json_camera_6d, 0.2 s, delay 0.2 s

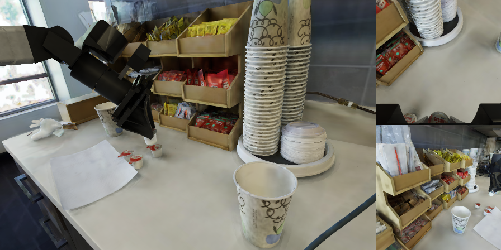R -91 13 497, 77 53 36, 4 52 -86, 32. Camera 320, -10 -91 -39
{"arm": {"position": [-0.091, 0.013, 0.497], "rotation": [0.637, -0.673, -0.375, 0.040, 0.515, -0.856], "gripper": 0.032}}

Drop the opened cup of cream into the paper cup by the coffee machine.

{"arm": {"position": [-0.045, -0.004, 0.453], "rotation": [0.579, -0.727, -0.370, 0.089, 0.508, -0.857], "gripper": 0.030}}
